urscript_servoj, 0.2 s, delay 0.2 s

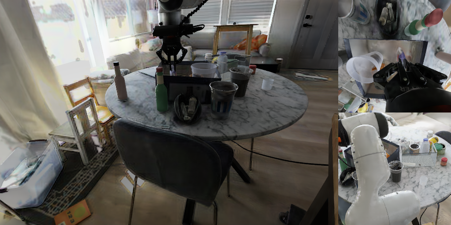R joints 5 43 -6 -76 3 118 51, 737 4 138, -2 -2 -100, 79 61 -3, 14. Camera 271 570 332, 58 -65 -49, -76 -64 -4
servoj([0.0826, 0.7462, -0.0977, -1.3190, 0.0508, 2.0654, 0.8864])
rq_move(214)

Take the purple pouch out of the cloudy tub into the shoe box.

servoj([0.0767, 0.7906, -0.0899, -1.3047, 0.0672, 2.1117, 0.8888])
rq_move(255)
